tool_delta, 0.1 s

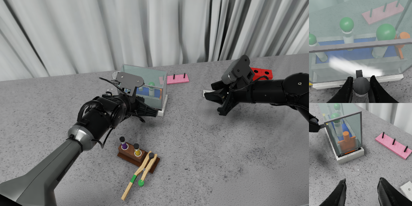R 168 495 420, -68 54 49, 58 0 81, 33. L -54 559 435, 25 64 73, 95 0 -33, 17. Camera 657, 0 80 60, 100 0 0

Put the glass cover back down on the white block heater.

R500500500500500500501 L495500505500499500483
